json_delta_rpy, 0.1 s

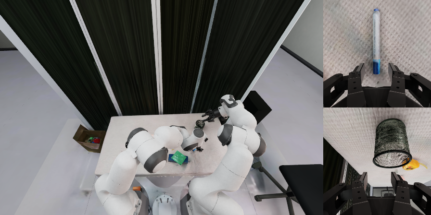R 644 -365 142, 2 77 -64, -100 3 0, 43. L 392 -265 57, 12 -13 -98, -76 -65 -1, 42. Camera -61 -12 1119, 65 4 -76, 3 -100 -2

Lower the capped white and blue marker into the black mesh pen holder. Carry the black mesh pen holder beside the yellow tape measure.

{"left": {"position": {"x": -0.2, "y": 0.5, "z": -0.4}}}
